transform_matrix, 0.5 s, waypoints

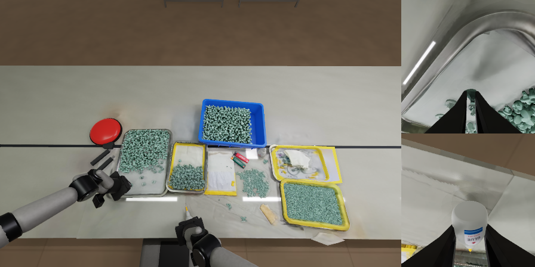R 300 -130 34, 27 10 -96, -31 95 1, 29. L 448 153 36, 15 -19 -97, 76 64 -1, 9. Camera 338 -176 791, 45 0 -89, 1 -100 0
right matrix: -0.912 -0.310 0.269 0.300 -0.293 0.951 0.100 -0.130 -0.287 0.013 -0.958 0.034; gripper: 0.029
left matrix: -0.626 0.764 0.154 0.448 0.740 0.645 -0.192 0.153 -0.246 -0.006 -0.969 0.036; gripper: 0.009

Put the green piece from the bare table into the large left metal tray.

right matrix: -0.912 -0.313 0.264 0.298 -0.298 0.950 0.094 -0.131 -0.280 0.007 -0.960 0.026; gripper: 0.019
left matrix: -0.625 0.761 0.172 0.455 0.735 0.648 -0.200 0.152 -0.264 0.001 -0.965 0.032; gripper: 0.006
